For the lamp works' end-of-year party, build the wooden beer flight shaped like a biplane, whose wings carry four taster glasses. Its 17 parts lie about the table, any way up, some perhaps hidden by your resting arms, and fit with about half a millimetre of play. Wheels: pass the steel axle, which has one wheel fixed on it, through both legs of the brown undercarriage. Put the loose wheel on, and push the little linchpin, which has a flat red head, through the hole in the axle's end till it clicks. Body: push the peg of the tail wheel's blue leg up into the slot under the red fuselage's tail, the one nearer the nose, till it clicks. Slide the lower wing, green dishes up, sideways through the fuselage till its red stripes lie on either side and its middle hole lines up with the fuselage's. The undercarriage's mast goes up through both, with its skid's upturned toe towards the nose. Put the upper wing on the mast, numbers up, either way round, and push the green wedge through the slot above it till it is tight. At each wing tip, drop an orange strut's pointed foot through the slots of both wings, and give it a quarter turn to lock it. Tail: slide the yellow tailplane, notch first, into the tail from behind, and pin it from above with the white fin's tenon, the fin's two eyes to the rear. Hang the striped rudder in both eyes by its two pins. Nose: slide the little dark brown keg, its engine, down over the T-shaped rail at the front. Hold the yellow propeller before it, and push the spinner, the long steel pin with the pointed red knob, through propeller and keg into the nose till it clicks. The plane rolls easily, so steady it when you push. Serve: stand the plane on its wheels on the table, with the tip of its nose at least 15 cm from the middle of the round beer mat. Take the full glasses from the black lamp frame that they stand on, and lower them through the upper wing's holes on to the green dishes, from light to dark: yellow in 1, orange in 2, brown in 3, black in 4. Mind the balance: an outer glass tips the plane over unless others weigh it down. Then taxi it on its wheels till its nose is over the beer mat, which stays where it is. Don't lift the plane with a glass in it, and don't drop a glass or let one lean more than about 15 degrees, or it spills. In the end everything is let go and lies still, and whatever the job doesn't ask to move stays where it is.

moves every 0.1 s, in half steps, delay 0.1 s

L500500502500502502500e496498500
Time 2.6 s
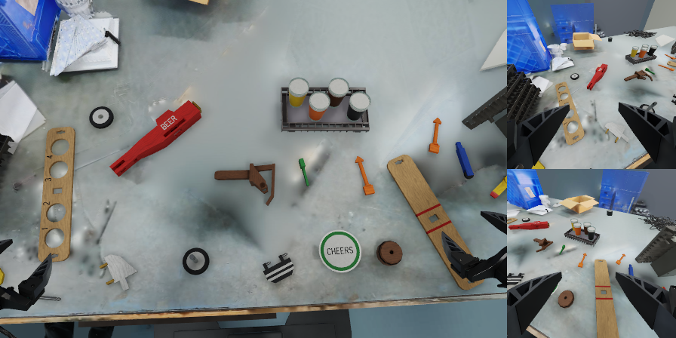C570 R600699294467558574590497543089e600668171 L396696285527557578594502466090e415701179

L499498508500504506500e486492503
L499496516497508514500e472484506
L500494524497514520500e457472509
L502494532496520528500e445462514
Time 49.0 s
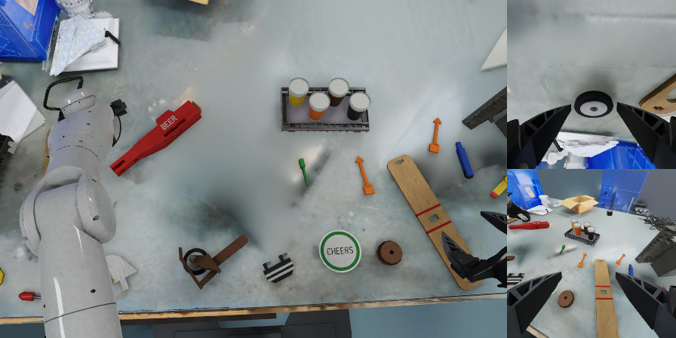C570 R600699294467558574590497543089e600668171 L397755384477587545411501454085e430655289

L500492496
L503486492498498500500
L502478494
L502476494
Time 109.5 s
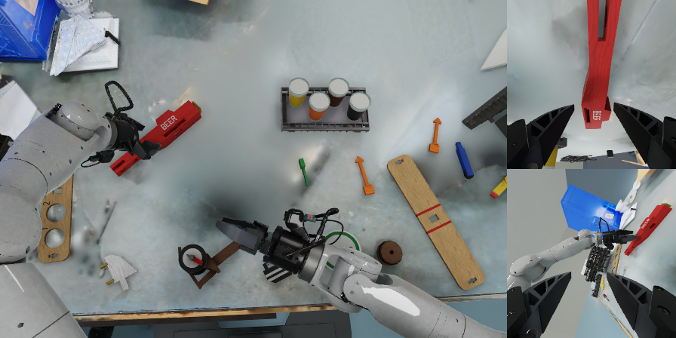C570 R484697295409498541512594533059e611697229 L435745364536587534431500572075e411638278

hold
R500500504502500502500e498502502
R497500512506502504500e493506510
R490502521510502507500e489512519
R484502529515502509500e482518533
R476504532521500510500e477520545
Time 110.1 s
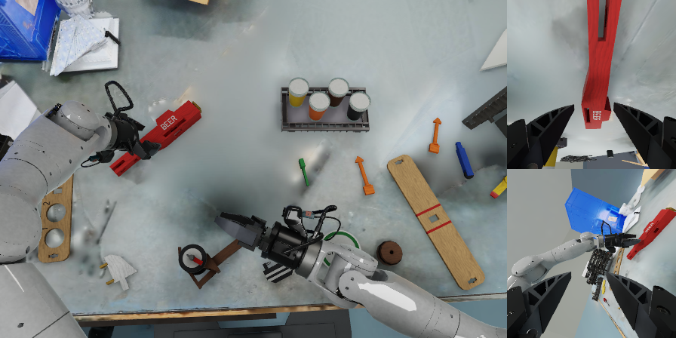C570 R482697299410490542509591540059e609699233 L435745364536587534431500572075e411638278

R468508528527496510500e472520554
R459510519533492510500e467518566
R451518507538488507500e463512576
R444526492544480503500e460502583
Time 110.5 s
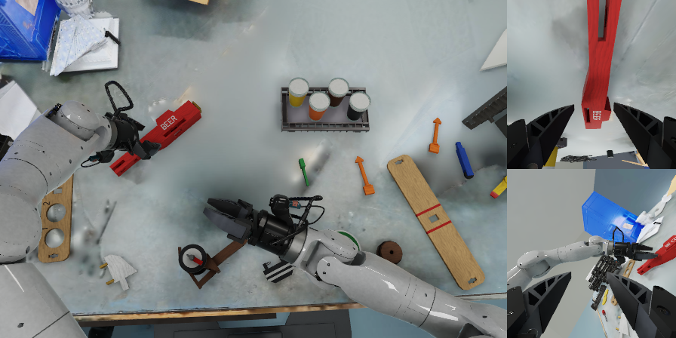C570 R475698303409474533500579562059e603702246 L435745364536587534431500572075e411638278

R444536476550474499500e456494589
R448550462555468494500e456482591
R459566451557462488500e456470591
R476580448559458484500e456458589
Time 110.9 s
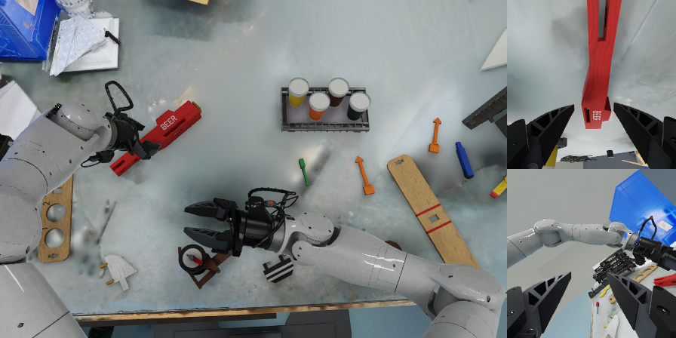C570 R464707295405470499484549586059e594698263 L435745364536587534431500572075e411638278

R497594452560456478500e456450583
R523606463558454474500e459442575
R545606481554454472500e461440565
R560602498550458469500e464440556
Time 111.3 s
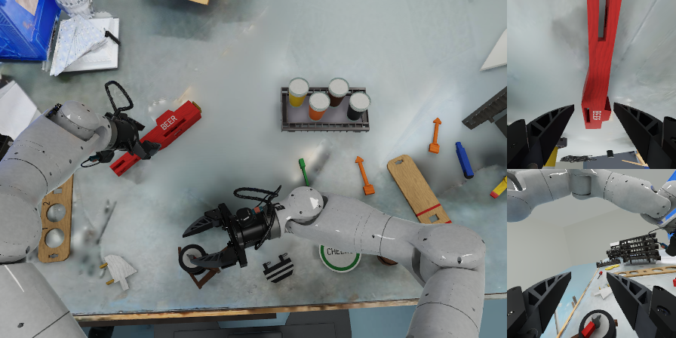C570 R468727287409495459458515590059e586688278 L435745364536587534431500572075e411638278

R569586513542462471500e469444544
R571570521534468474500e476452532
R557550522525478480500e482464523
R535528514515488487500e491478511
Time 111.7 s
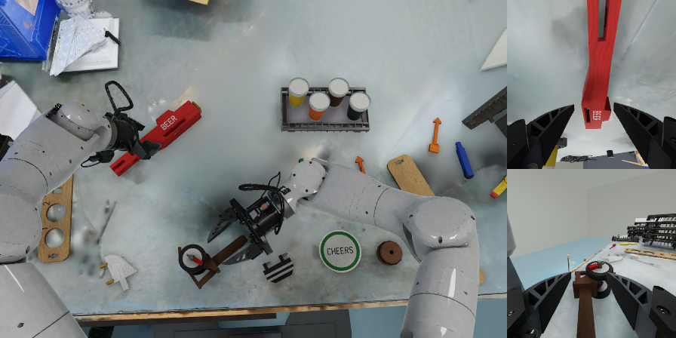C570 R482742290422524442440502580059e581679286 L435745364536587534431500572075e411638278

R516510505504496494500e498492504
R504502498
hold
hold
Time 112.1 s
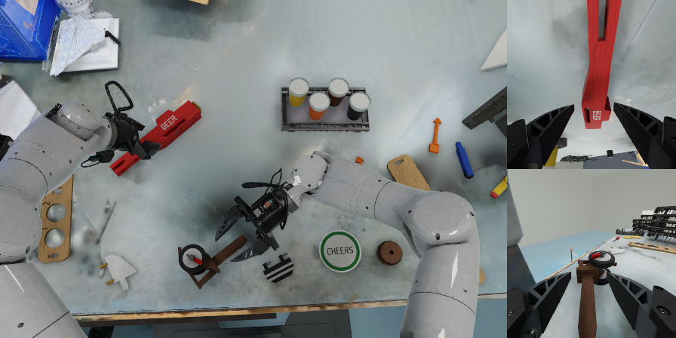C570 R483743291424527441439502579059e580677287 L435745364536587534431500572075e411638278

hold
R498506496500498500485
R494510494502498500485
R493512491502498500491
R491512489
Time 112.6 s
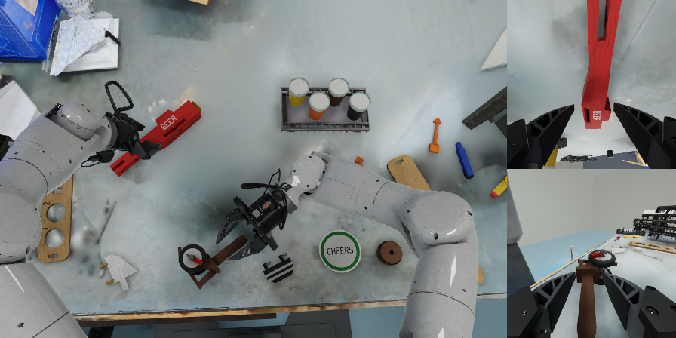C570 R483744290424528441438501579045e579678287 L435745364536587534431500572075e411638278

R489516489
R489520489
R493516491
R493514491
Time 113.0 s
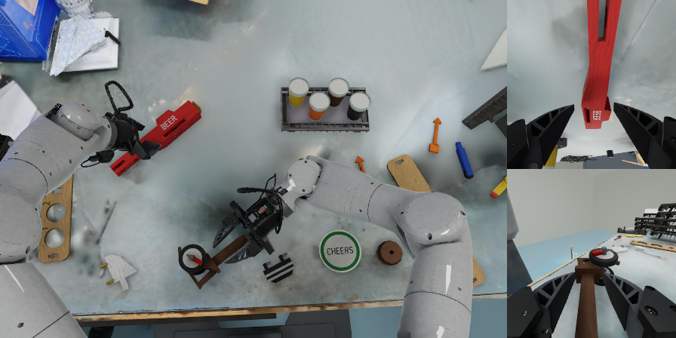C570 R481747288425527440438501578045e577679287 L435745364536587534431500572075e411638278

R492516493
R493518491
R496512494
R496506496
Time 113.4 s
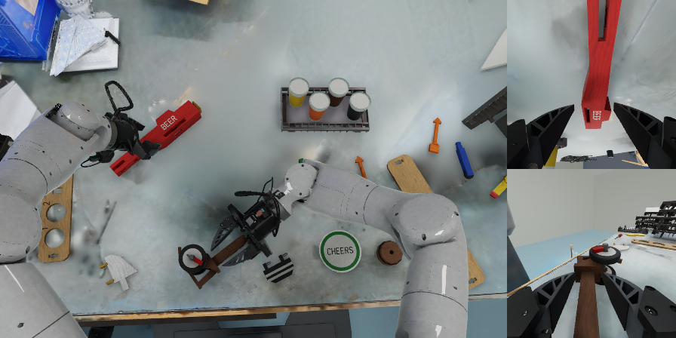C570 R479749287425527440438501579045e576681287 L435745364536587534431500572075e411638278

R498504498
R498506496
R498506496
R498504496
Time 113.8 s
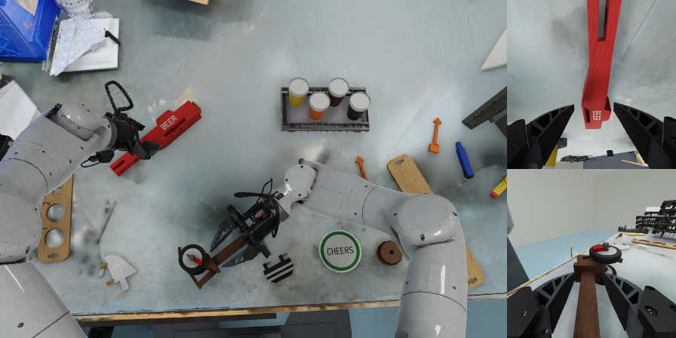C570 R479750287425527440438501579045e576681287 L435745364536587534431500572075e411638278

R498504498
R498504498500500500460
R500502498500500500460
R500502498500500500471
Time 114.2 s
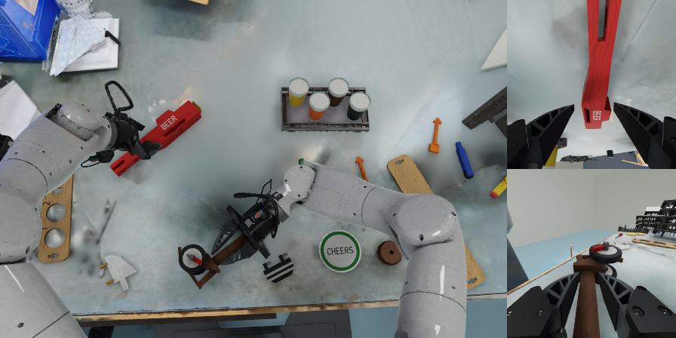C570 R479750287425528440438501579022e575681287 L435745364536587534431500572075e411638278

R500502498500500500479
R500500498500500500479
R500500498500500500479
R500492498
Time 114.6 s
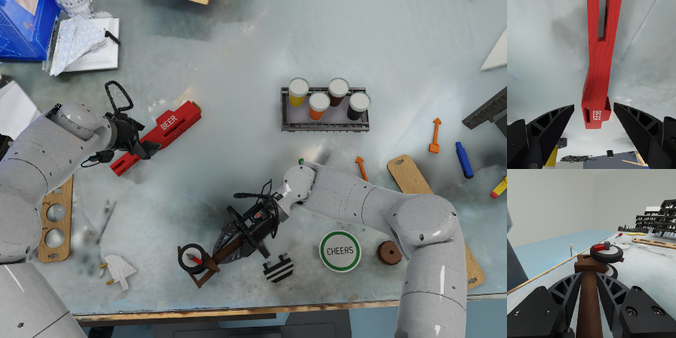C570 R479750287424528441438501579022e576681287 L435745364536587534431500572075e411638278

R500484498
R500478500
R498476500
R498476500
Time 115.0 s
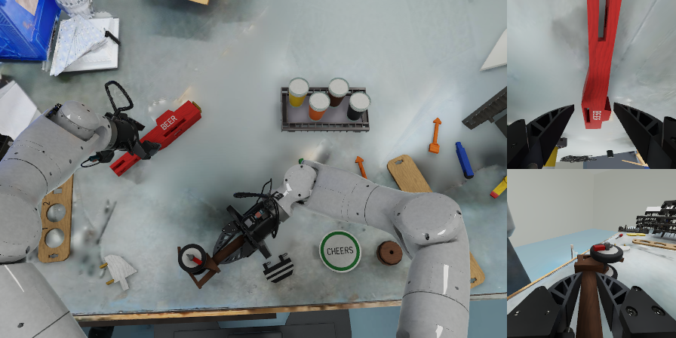C570 R479747287425528440438501578022e577679287 L435745364536587534431500572075e411638278

R498476502
R498482502
R496490502
R496494502
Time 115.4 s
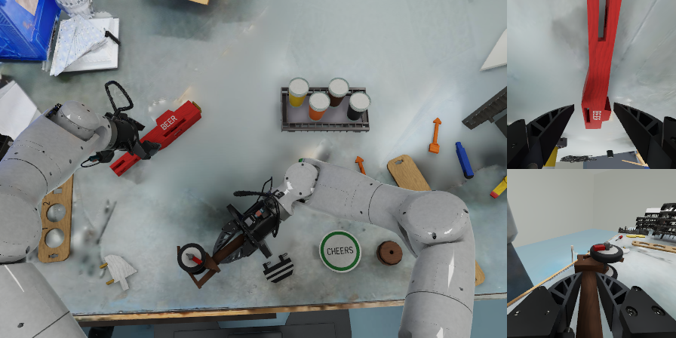C570 R479745286425528440438501578022e578677288 L435745364536587534431500572075e411638278

R496494502
R496494502
R496494502
R496494502
R496494502
R498496502
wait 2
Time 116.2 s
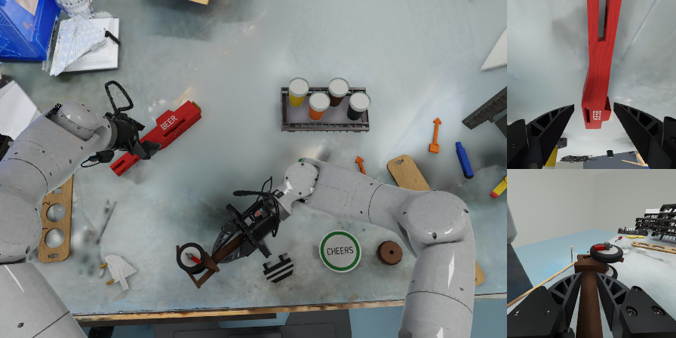C570 R479744287425528440438501579022e578677288 L435745364536587534431500572075e411638278

hold
R500498502502500498490e500496502
R500496502510496495490e502484504
R504494504521492489490e503466510
R505490508531488486490e505448512
R509488517541486485490e507434513
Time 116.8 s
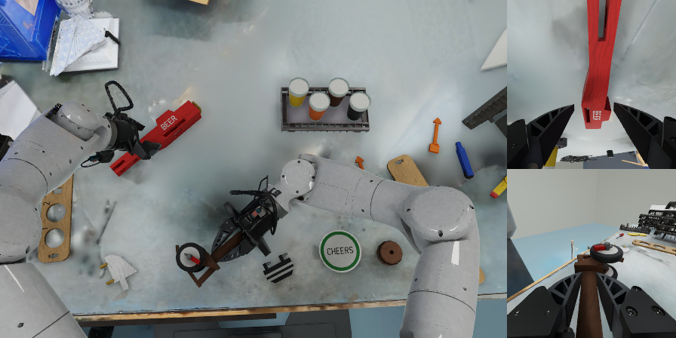C570 R479743288430541442434494575022e579670289 L435745364536587534431500572075e411638278

R512484525551486484490e509422511
R516478533561484484490e512410505
R515466541567482487490e512402499
R513456549575482489490e513398491
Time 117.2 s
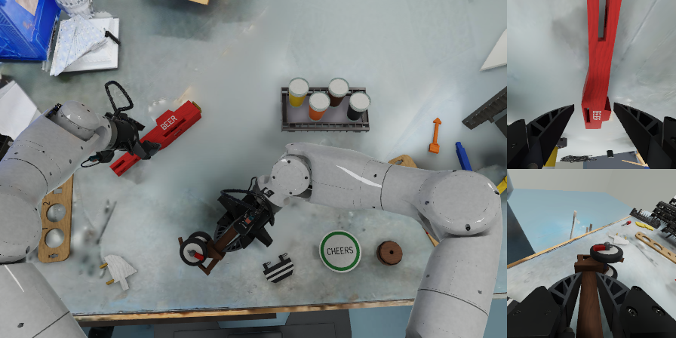C570 R481739296442571460425472560022e581653290 L435745364536587534431500572075e411638278

R508442555579482495490e515398481
R503426550580478502490e516400471
R497414540578476503490e514404465
R488402525576474507490e515410459
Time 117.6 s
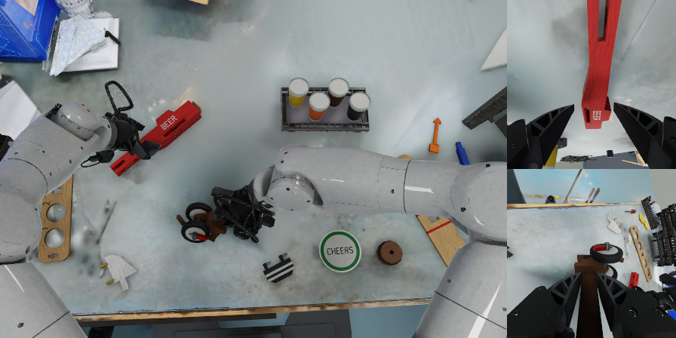C570 R481724308445583499419446523022e584634285 L435745364536587534431500572075e411638278

R481400511569472511490e513420455
R480406495561470512490e513432455
R481416483551472512490e511444457
R484430475541476511490e511456463
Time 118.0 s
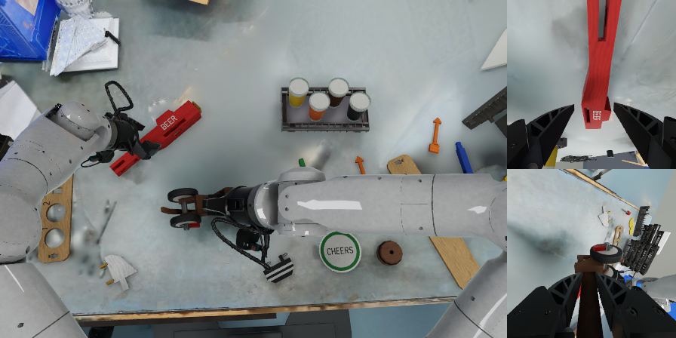C570 R476704308435572523424438479022e586619277 L435745364536587534431500572075e411638278

R488450477530482508490e508468470
R495474486516490505490e503482482
R500490496506498502490e503494492
hold
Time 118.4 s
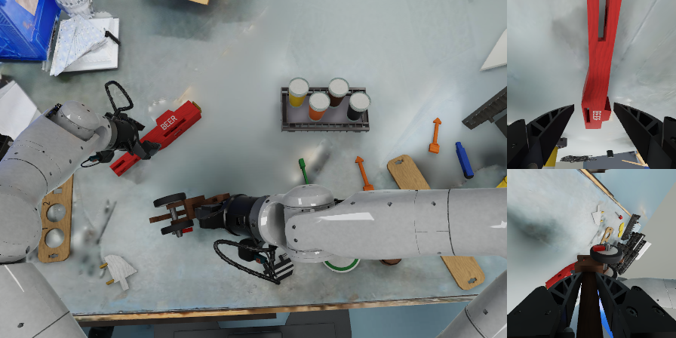C570 R474697304430566526430439464022e587614273 L435745364536587534431500572075e411638278

hold
R500500504
hold
hold
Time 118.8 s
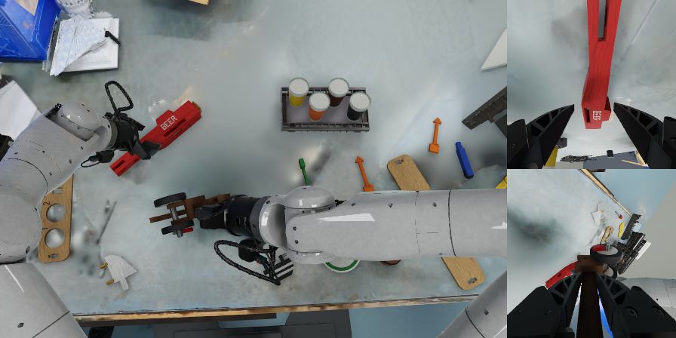C570 R475697304430566526429439464022e587614272 L435745364536587534431500572075e411638278

R500500504502500500490e498500502
R493496512506496502490e496500504
R485490521510492503490e489500507
R476488532516490505490e483502513
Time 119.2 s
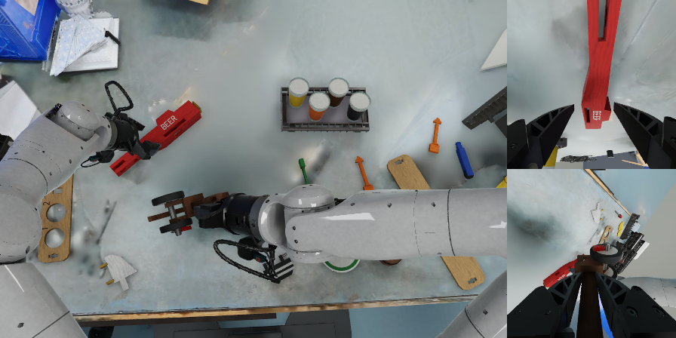C570 R473695306428564527431440460022e586614273 L435745364536587534431500572075e411638278

R467484538520486507490e477502516
R463484540522484508490e473502518
R459484539526480508490e469504520
R455486537530474506490e464506522
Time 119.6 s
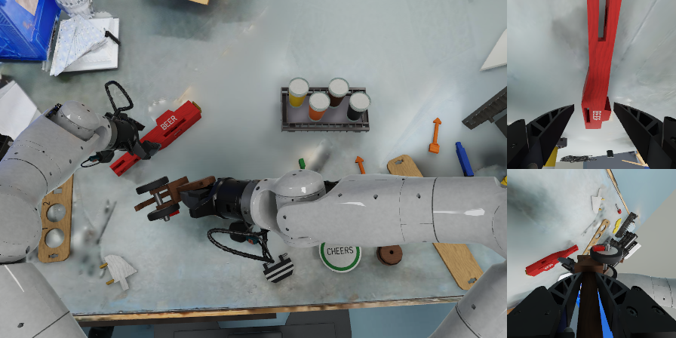C570 R465691313421555527442444441022e581614276 L435745364536587534431500572075e411638278

R452488533532470504490e460506523
R450494525532466504490e456508525
R453502515534460502490e454512525
R457512507534458498490e452514525
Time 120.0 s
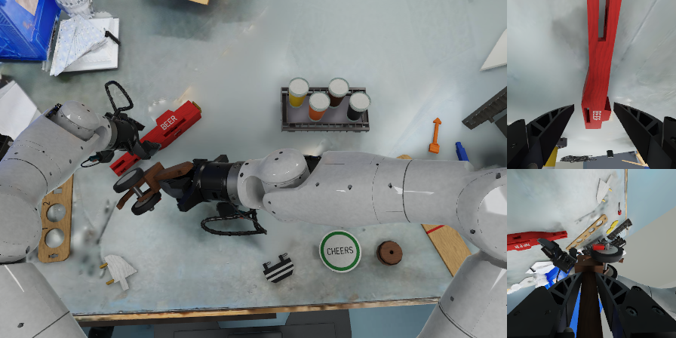C570 R454689317413546517463460416022e572616281 L435745364536587534431500572075e411638278

R460522499532454494490e450516525
R467536490533450490490e446518522
R477550486533450486490e446518522
R489560483531448482490e447520518
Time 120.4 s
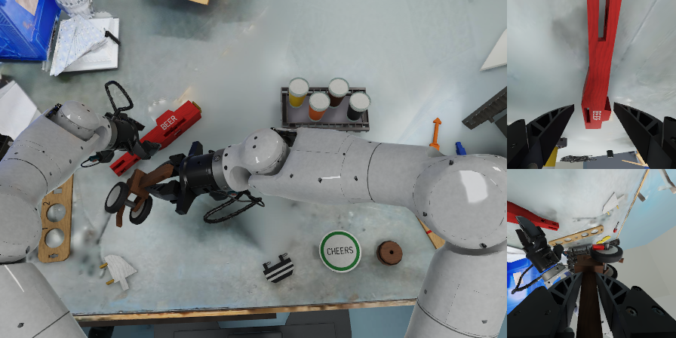C570 R447695314414550496496485401022e562619286 L435745364536587534431500572075e411638278

R499568482528448478490e447522516
R511574487528450476490e447524514
R523580490526450472490e447524512
R532580496524452470490e449526511
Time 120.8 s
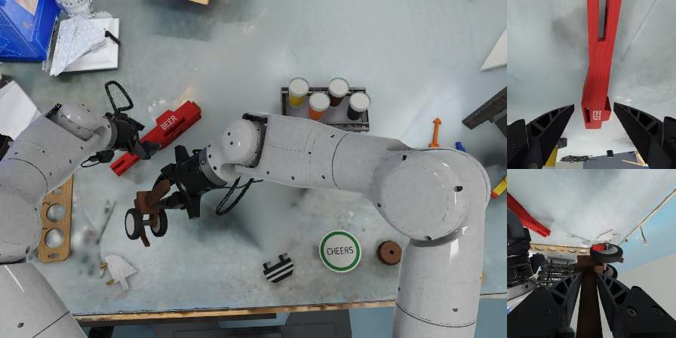C570 R450710310430568477533502406022e551623289 L435745364536587534431500572075e411638278

R540578505522456467490e451526509
R545572513520460467490e453526507
R549564519520464467490e456524503
R548554523518468467490e460522501
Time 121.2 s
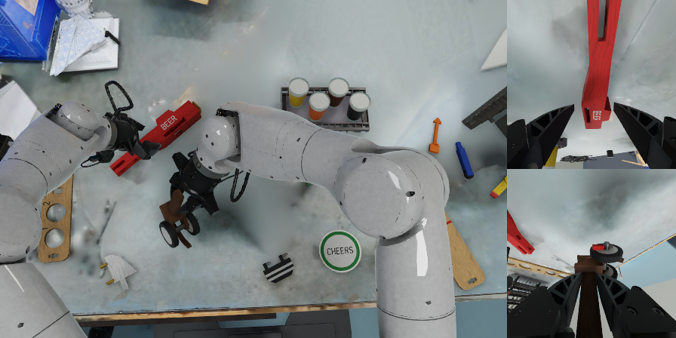C570 R459725311457586471562504421022e542628290 L435745364536587534431500572075e411638278

R546546525516472469490e464522502
R542538529516476473490e470518500
R538528527514482477490e474516498
R531520522509486481490e480512499
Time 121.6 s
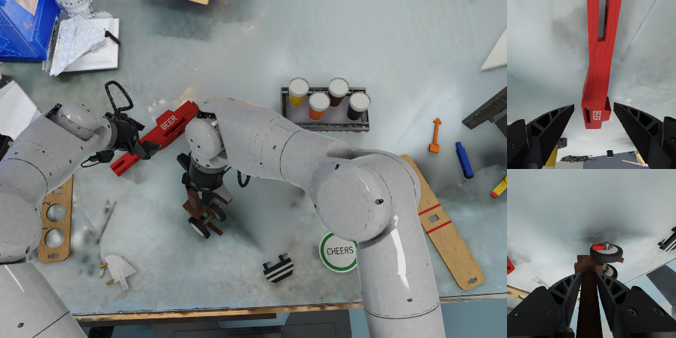C570 R468732316480595475575498434022e536632290 L435745364536587534431500572075e411638278

R523514518507490486490e486510499
R513510511505494492490e492506499
R508506505e496502500
R504504502
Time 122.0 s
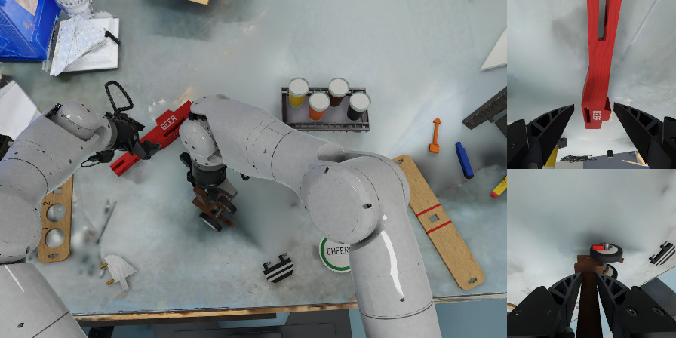C570 R471734319488597478578496438022e533633290 L435745364536587534431500572075e411638278

R504502502
R504502502
R504502500
R504502500
R502502502
R502502502
R504502502
R504502500
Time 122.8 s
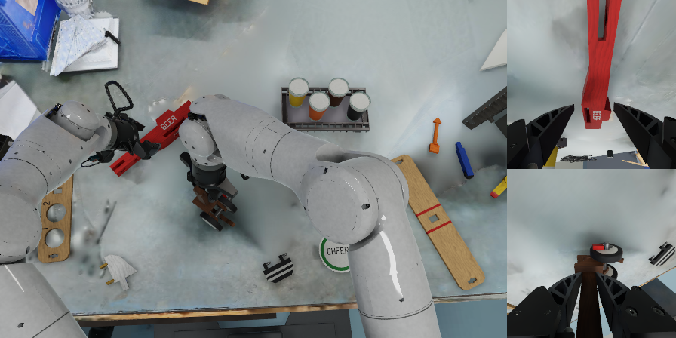C570 R471734319488597478578495438022e533633290 L435745364536587534431500572075e411638278

R502502500
R502504500
R504504500
R504502500
R502506500
R502510502500502498490
R502512502
R502510502
R502508502502502498490
R502510502
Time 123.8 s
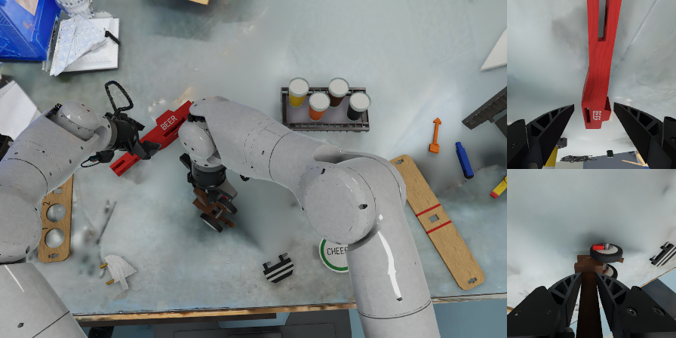C570 R471735319488597478577495437022e533634290 L435745364536587534431500572075e411638278

R504510500e508510505
R504510500e510512507
R500508498500502500490
R500510498
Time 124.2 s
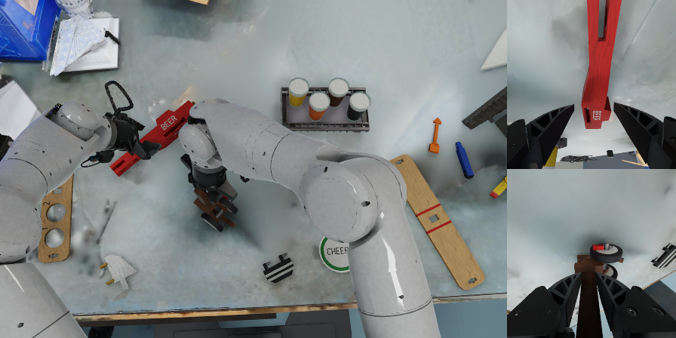C570 R471737319489597479577495437022e533636291 L435745364536587534431500572075e411638278

R500508500
R502506500
R502506500
R502508502
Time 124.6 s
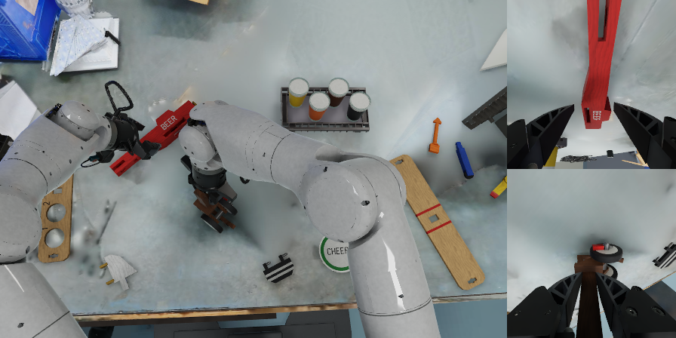C570 R471738319489597479577495436022e533636291 L435745364536587534431500572075e411638278

R502508502
R502506502
R504504502e506508504
R504504502e506508504
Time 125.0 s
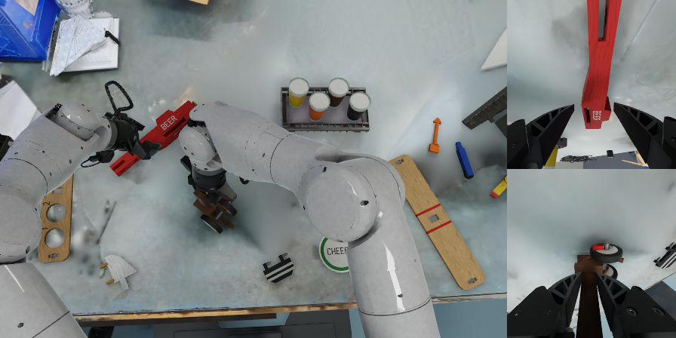C570 R471739319489597480577495437022e533637291 L435745364536587534431500572075e411638278

hold
hold
hold
R500502500500502498514
R500502500500502498513
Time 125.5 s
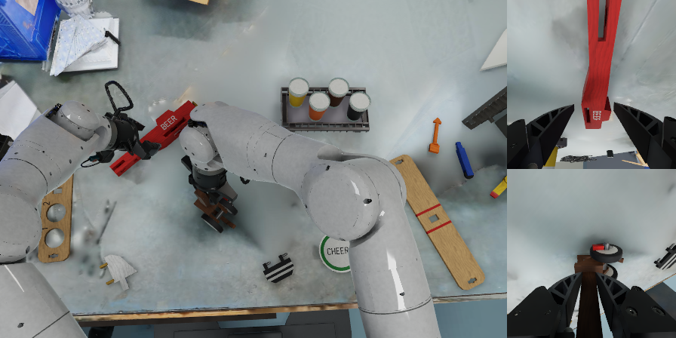C570 R472739319489597479577495436023e534637291 L435745364536587534431500572075e411638278

R500500500500500500511
hold
hold
hold
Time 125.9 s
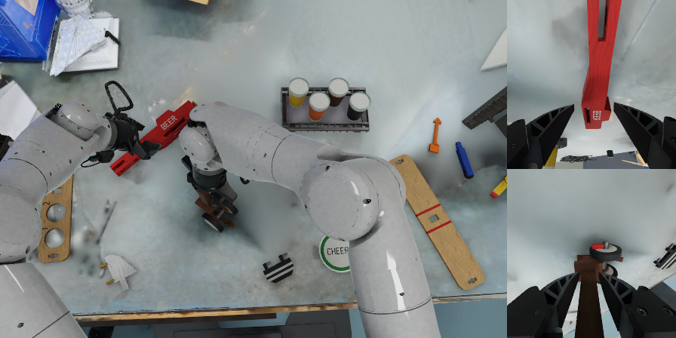C570 R472739319489597479577495436034e534637291 L435745364536587534431500572075e411638278

R500490502
R502478504
R504470506
R504470506
R502472506
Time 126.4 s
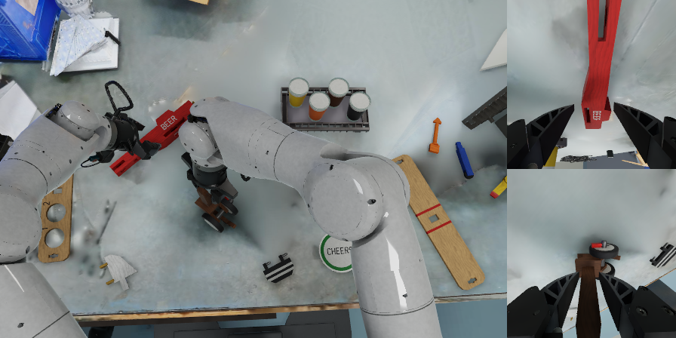C570 R472734320489597479577495436034e535635291 L435745364536587534431500572075e411638278

R501472508
R501472508
R503470510
R503470510
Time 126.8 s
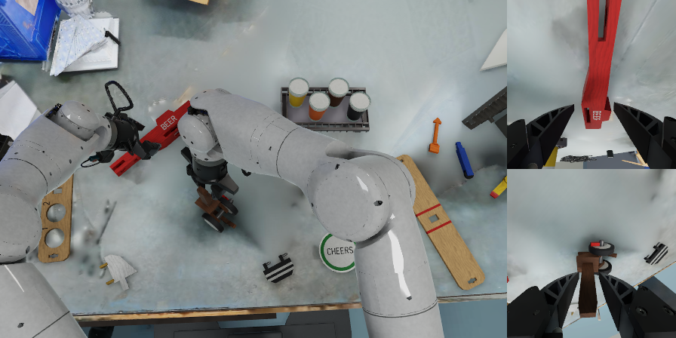C570 R473729320490597479577494436034e536632290 L435745364536587534431500572075e411638278

R501470510
R501468508500500500526
R501468508500500500526
R501480508502500500515
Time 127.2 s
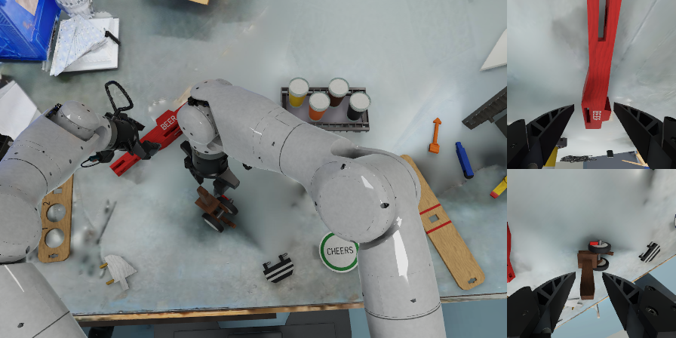C570 R473723322490597478577494436058e536630290 L435745364536587534431500572075e411638278

R501480508
R502474506
R500480506
R500492506
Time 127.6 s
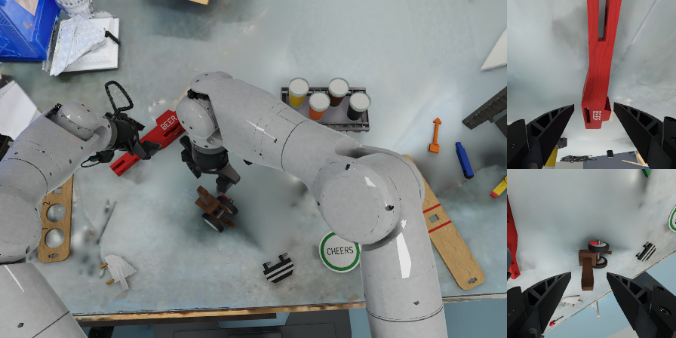C570 R474719323490597479577494436060e537628289 L435745364536587534431500572075e411638278

hold
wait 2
L504508504500500500493
L508516507502500500493
L512522507500500500495
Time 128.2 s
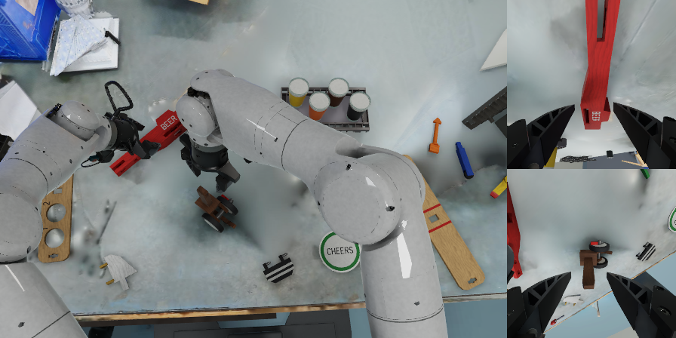C570 R474719323490597479577495436060e537628289 L435746364536587535431500572070e411639279

L512522507
L513522509
L514522507
L514522507
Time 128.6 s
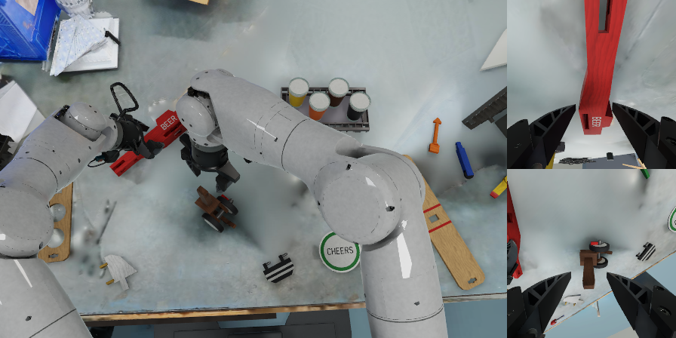C570 R474719323490597479577495436060e537628289 L437750366536587534431500572070e413643281

L512522507
L508514505
L508514505
L510514507
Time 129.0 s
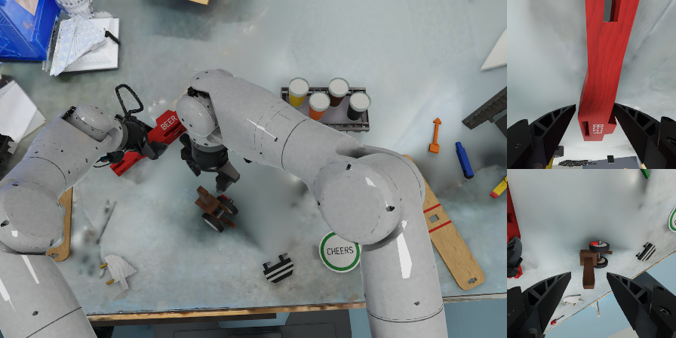C570 R474719323490597479577495436060e537628289 L438753367536587534430500572070e415646282

L512514505
L508510505
L506506504
L506504502
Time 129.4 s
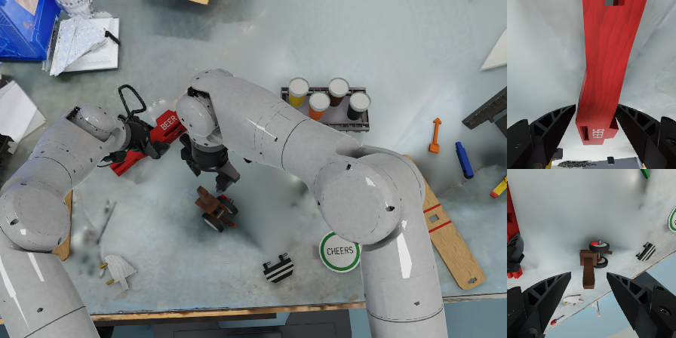C570 R474719323490597479577495436060e537628289 L439755368536587534431500572070e416648283

L508504503
L506502502
L504502500
L504500500502500498460
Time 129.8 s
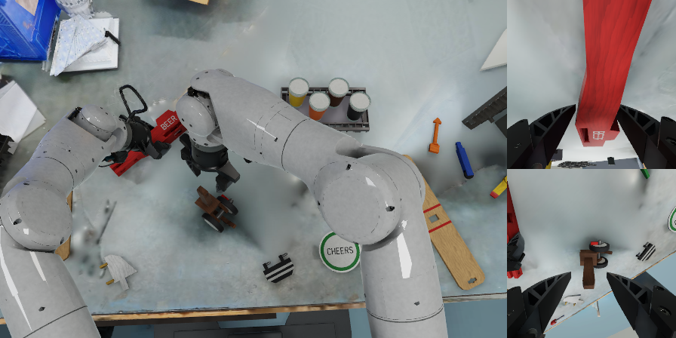C570 R474719323490597479577495436060e537628289 L439756368536587534431500572070e416648283

L504500500502500498460
L502500500500500500460
L500500502500500500460
L500500502500500500460
